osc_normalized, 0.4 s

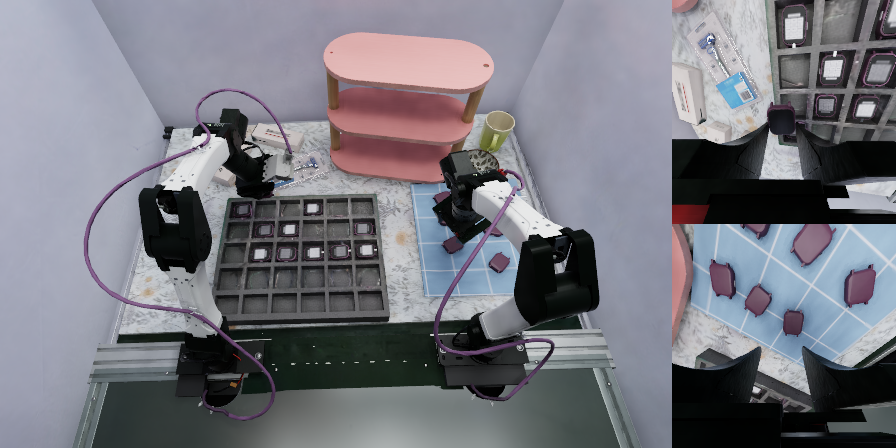R 283 -271 93, 27 -27 -92, -85 -51 -11, 63. L 411 222 116, 13 -41 -90, -99 5 -16, 41. Camera -197 9 938, 51 1 -86, -2 -100 -3

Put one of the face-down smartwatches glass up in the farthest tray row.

[-0.003, -0.014, -0.070, -0.104, 0.016, -0.027, -0.40, 0.013, 0.024, -0.076, 0.063, 0.080, 0.018, 0.36]
